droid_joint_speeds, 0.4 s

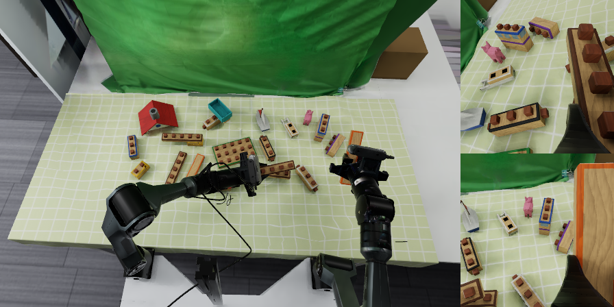R joints -9 48 -44 3 33 -2, 279 -334 271, 82 -11 -57, -12 -99 2, 31. L joints -50 104 -55 37 -21 -2, 292 -98 126, 41 -79 -46, -90 -25 -37, 31. Camera -83 -6 977, 45 3 -89, 5 -100 0

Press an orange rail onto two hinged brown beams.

[0.00, 0.00, 0.00, 0.00, 0.00, 0.00, 1.00, 0.06, 0.20, 0.17, 0.95, -0.57, -0.87, 1.00]
